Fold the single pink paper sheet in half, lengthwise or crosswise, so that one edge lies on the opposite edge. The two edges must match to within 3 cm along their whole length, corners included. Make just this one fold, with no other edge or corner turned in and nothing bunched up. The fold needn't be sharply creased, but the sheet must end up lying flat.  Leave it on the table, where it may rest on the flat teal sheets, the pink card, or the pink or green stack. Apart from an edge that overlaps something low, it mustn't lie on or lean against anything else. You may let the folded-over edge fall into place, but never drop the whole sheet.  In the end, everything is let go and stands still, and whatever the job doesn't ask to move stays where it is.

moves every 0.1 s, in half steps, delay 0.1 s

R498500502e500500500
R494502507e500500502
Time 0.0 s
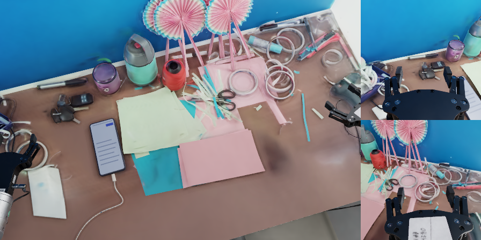C569 R593706342443524578581500559071e602727227 L405706315499526597600500501070e444733199

R487502514502502502500e498502502
R479504520e495502503
R470506524501502504500e495504505
R465506529501502506500e494504507
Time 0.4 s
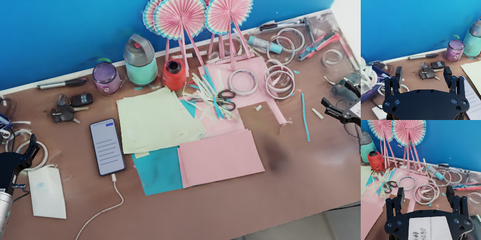C569 R591707346444524579582501558071e602727227 L405706315499526597600500501070e444733199

R458508532500502508500e492506509
R452510535500504508500e490506508
R445512537500504508500e490506508
R437512538500504510500e490506510
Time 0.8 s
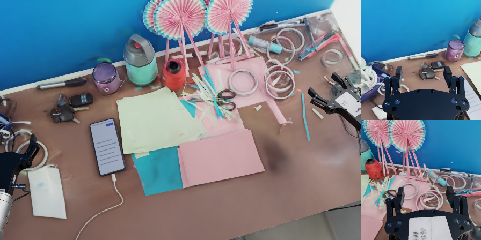C569 R583709354446520582584505554071e600728229 L405706315499526597600500501070e444733199

R431514536499506512500e487508512
R425516535497506512500e485508511
R420518532496506511500e487508514
R416520527494506511500e487508514
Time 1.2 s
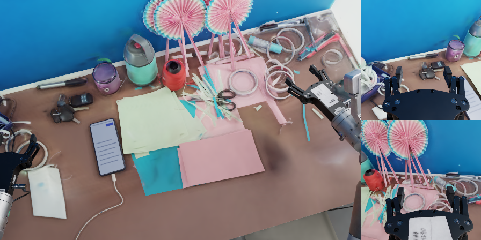C569 R570713361450518585587512548071e598729231 L405706315499526597600500501070e444733199

R411526522494504511500e487508514
R407528515492504510500e487508514
R406530511490506510500e486508516
R402532501488506510500e485508515
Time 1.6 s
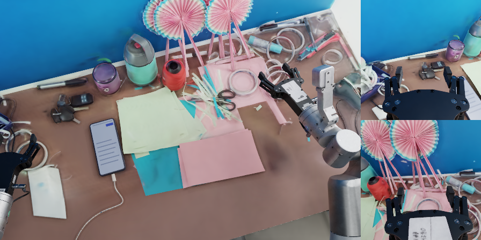C569 R556718365454519587588520543071e596730233 L405706315499526597600500501070e444733199

R401534493486504507500e485508515
R399536485484504507500e485506515
R401538477483504504500e485506515
R401538467483502503500e485506515
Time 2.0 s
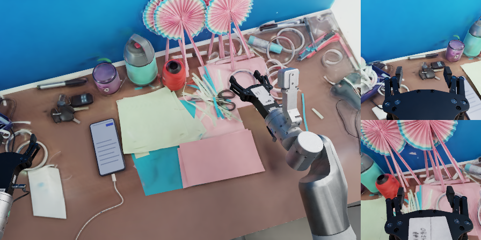C569 R536727363459528587590529533071e593732236 L405706315499526597600500501070e444733199

R406538460482502500500e485506515
R410540452482502498500e485506515
R414540445482500496500e485504515
R419540440480500496500e487504514
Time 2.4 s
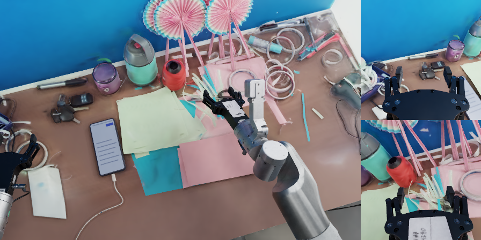C569 R522735356462539584591531527071e591733239 L405706315499526597600500501070e444733199

R426536435481500494500e487504514
R433532432483498492500e487504512
R441530430486496491500e488504510
R450528430486496489500e490502510
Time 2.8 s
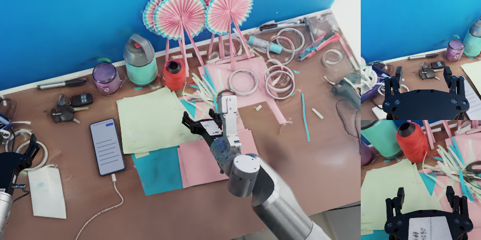C569 R508745341466554577594528521071e588733241 L405706315499526597600500501070e444733199

R455526431488496489500e490502510
R463522435488496489500e490502510
R470520438490496490500e490502508
R475514446492496490500e490502508
